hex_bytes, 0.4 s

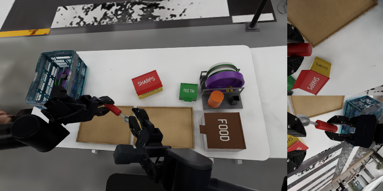R -136 626 207, -44 40 80, 47 -66 59, 28. L -263 687 278, 32 87 39, 54 -50 67, 27. Camera 858, -15 90 41, 99 16 0

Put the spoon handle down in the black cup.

8D46C789989E7F08F9B4F800800800800800800FFF
